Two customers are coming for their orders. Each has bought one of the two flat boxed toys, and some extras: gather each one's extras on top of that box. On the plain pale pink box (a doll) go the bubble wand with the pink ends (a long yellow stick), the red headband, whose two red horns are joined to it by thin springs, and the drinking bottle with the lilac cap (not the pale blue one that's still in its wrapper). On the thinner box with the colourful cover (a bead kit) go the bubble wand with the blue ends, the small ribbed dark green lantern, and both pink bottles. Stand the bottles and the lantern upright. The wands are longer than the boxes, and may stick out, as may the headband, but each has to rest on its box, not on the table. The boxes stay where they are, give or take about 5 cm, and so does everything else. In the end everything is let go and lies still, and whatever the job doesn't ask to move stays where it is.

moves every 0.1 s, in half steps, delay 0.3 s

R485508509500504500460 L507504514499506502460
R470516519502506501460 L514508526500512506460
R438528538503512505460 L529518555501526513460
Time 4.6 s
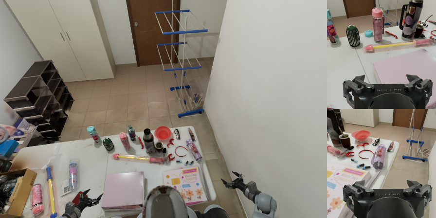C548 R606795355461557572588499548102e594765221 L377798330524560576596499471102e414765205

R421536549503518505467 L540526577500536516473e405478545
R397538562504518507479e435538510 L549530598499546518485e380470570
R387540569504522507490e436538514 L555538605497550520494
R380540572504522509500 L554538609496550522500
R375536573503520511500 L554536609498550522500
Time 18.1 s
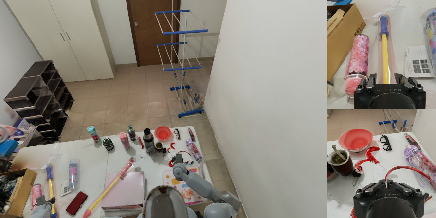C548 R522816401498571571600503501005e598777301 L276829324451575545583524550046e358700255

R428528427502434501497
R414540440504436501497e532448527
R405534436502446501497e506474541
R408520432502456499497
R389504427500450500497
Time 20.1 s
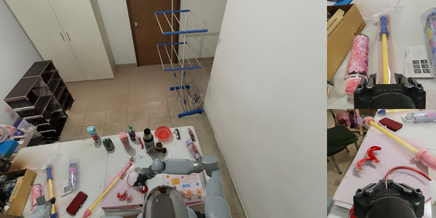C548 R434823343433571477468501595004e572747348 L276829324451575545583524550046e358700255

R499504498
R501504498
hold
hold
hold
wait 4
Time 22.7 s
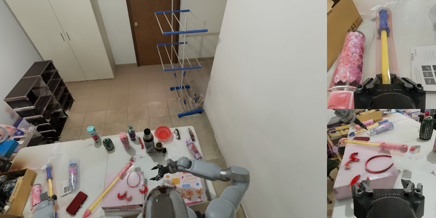C548 R470812363417556500510515598080e611744328 L268844333451575545583524551018e359723261

R620526569502532484500 L524450502500514500490
R619518573504536485500e539488448 L526464503501512498490
R613514565504536486500e532492449 L518484501500506500490
R601508556504534491500 L505494497
R580504542504528493500 L502500499
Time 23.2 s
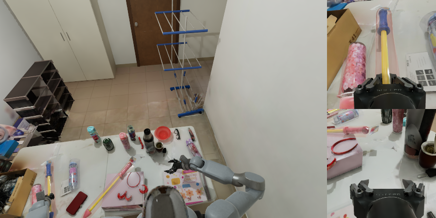C548 R500819382430567523539510592083e623739316 L271832333454574549586524545018e358712257

R557502527501520496500
R526498513501510498500 L497498497
R511500507 L497496497
L497496497
L494496498
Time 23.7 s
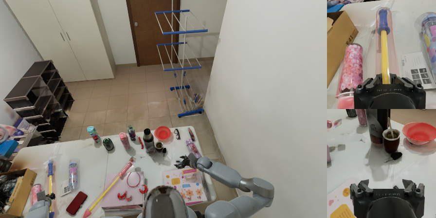C548 R521821393442571540560504580083e629737307 L273831334455574550587523543018e358709257

L494496498
L495498497
L497498497
L496498499
L496498499
L497498497
L497496497
L496496499
L496496499
L497496497
L497496497
L494496498
L494496498
L497498497
L497498497
L496498499
L496498499
L497498497
L497496497
L496496499
L496496499
R516498508500504500500 L507478498502506501490
R533498517499510498500 L519462499502514501490
R560500532497520495500 L543442501501524502490
R577500539498526493500 L569434506502532501490
R597500546494532490500 L599434508502540499490
R607500549490534489500 L613436509502542499490
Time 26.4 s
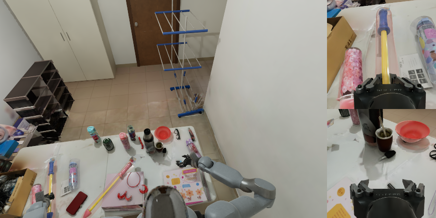C548 R526821396446572544566504575083e630735306 L275825334458573554590524537018e358703256

R611498556489534489500 L626448510502542499490
R612498561489534489500 L629456511502540499490
R598504559490530491500 L634470509501538498490e520436509
R583510555489526493500 L636474511501536498490e519442513
R549518542491516494500 L639480514501534498490
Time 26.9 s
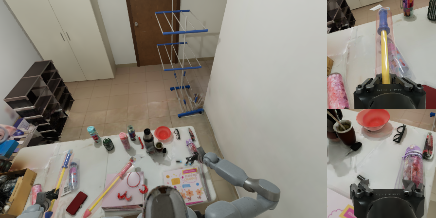C548 R551822407467580549585503553083e631733304 L300808337480571567597524504018e361682253

R526520536497510497500e487494532 L637482515501534498490
R508512519e493484525 L637488513501532498490
R506504508 L637488513502530499490
R501498504 L640492512503530497490
L640492510503530497490
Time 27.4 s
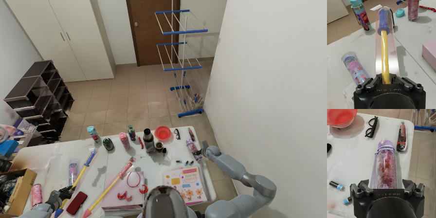C548 R566826417479585548593502538083e629733309 L334803340503572570593524472018e366669254

Re501478513 L639494508501530498490
Re502472515 L639494506501530498490
R504498501 L640494504503528497490e501500490
L641496500503528497490e498504491
L641494500503530497490
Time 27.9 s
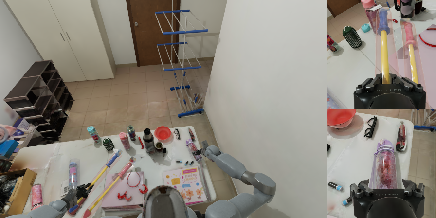C548 R566826418479585548593502537083e629730311 L368801342522571567582524448018e368664255

Re499482510 L641492498503530497490
Re499476512 L640494495503530497490
R503498503 L643494492503532497490
L641492490503532495490
L639490489503532495490
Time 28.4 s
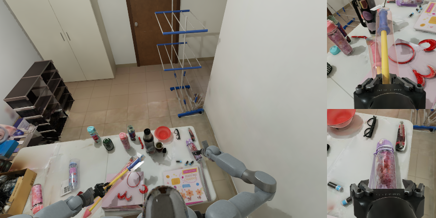C548 R566826418479585548593502537083e629727313 L402801342540570559565524428018e368666254

L638492485503532497490
Re499480510 L641490483503532497490
Re499478512 L643490482503532495490
L641490483503534495490
L638492480503532497490
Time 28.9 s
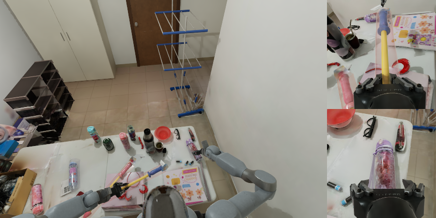C548 R566826418479585548593502537083e629725314 L436800339556568547541526413018e363677256

L637490482505532497490e488670499
L641490481503532495490
Re497482510 L638492487503530495490
Re497478512 L636494486503528495490e563716529
L635500484503528497490e582690549
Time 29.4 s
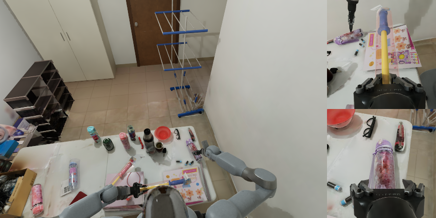C548 R567826418479585548593501537083e629723315 L471800334568567529514527405018e359711257

L633510490502524499490
L631520489500524500490
L620546492497516503490
L606568505498506508490
Re497482510 L571594513495494511490e587570523
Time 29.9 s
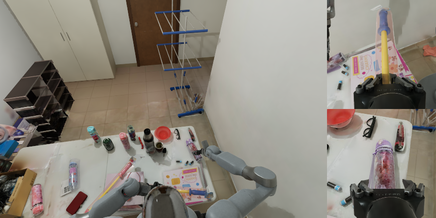C548 R567826418479585548593501537083e629720316 L506802331574566513490530405018e376758269

Re497480512 L542608519493484513490e574560493
L515598512491484510490
L504576509496488507490
L496554507499492504490
L500540500e518518472
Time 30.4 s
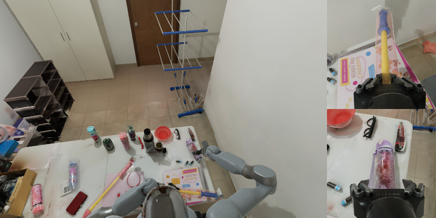C548 R566826418479585548593502537083e628718318 L525822334568572512490526404018e397777279

L502526499498498499490e519516474
Re497484510 L503520497
Re497484510 L502508499
hold
L502496501
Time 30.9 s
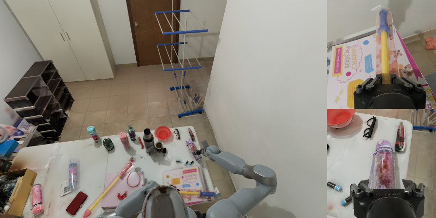C548 R566826418479585548593502537083e628717318 L525834336565574514494524403019e401781274

hold
hold
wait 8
L500500500500500500518
L500500500500500500518
L500500500500500500515
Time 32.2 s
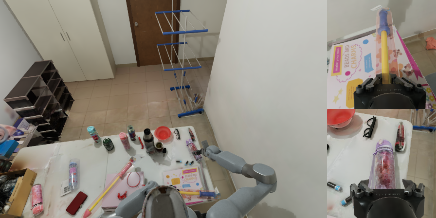C548 R566826418479585548593501537083e628716319 L525835336565574515494524403019e401781274

L498502499499500502505
L483490495
L469476494502502501500
L435462489506502502500e457478460
L412456481507504504500e440464445
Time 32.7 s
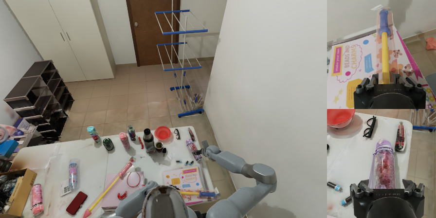C548 R566826418479585548593501537083e628716319 L524834336565574515494524403035e400780273

L392452478509506504540
L381450479511508505540
L375458479511508507538
L377460482510510509519e418392441
L370466484511510511508e423374447
